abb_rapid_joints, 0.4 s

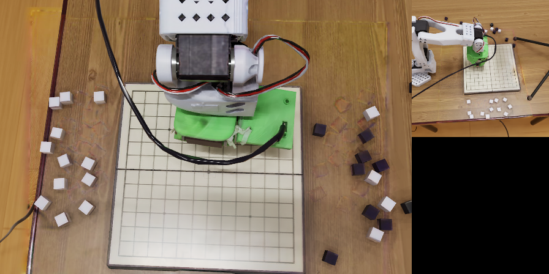R joints 0 3 16 72 -5, 201 0 35, -1 0 -100, -99 13 1, 9. Camera 297 14 417, -24 -5 -97, -3 100 -4
MoveAbsJ [-0.2,2.9,15.6,71.5,-4.7], vmax, fine, tool0;
g_MoveTo 9.3;

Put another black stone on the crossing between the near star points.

MoveAbsJ [0.3,3.6,18.5,68.0,-2.9], vmax, fine, tool0;
g_MoveTo 0.0;
